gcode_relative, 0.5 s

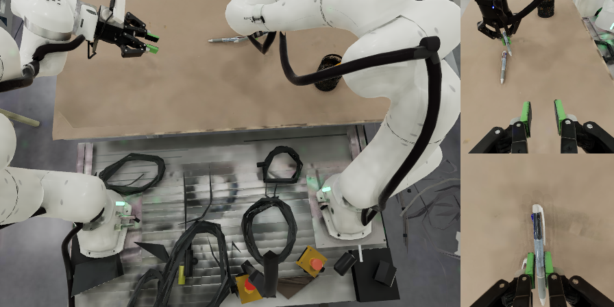R 538 -139 43, 3 -13 -99, -97 -24 0, 10. L 434 172 166, -4 -83 -56, -100 4 0, 29. Camera -153 -11 971, 28 -2 -96, -7 -100 0

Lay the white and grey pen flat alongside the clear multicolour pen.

T1 G91 G1 X-31.2 Y48.4 Z-1.0 A-0.1 B-0.1 C-6.2 S0.1
T2 G91 G1 X0.0 Y0.0 Z0.0 A0.0 B0.0 C0.0 S28.2
